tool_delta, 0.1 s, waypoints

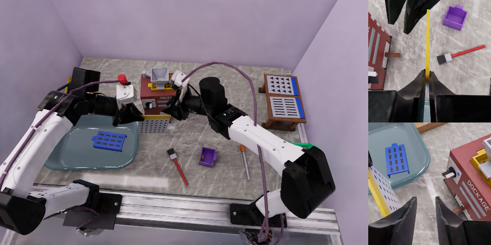R -57 610 412, -90 26 36, 37 2 93, 25. L -138 589 357, 88 45 14, 14 2 -99, 4. Camera 849, 1 87 50, 100 -1 0

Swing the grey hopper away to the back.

R502540529479505504501 L487476477518504495496
